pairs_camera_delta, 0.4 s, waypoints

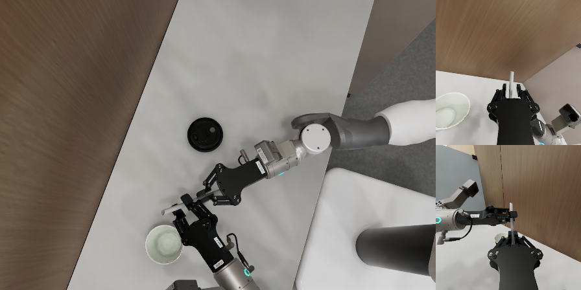R -32 105 865, -89 42 -19, -45 -87 19, 7. L -69 115 828, -58 -78 22, 58 -59 -56, 30. Camera 1058, 0 -20 -98

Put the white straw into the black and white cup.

R: position x=+0 y=+0 z=+0 rotation rx=-0.1 ry=+0.0 rz=+0.0 grip=-4 | L: position x=-1 y=+0 z=+0 rotation rx=+0.0 ry=-0.1 rz=-0.1 grip=-29
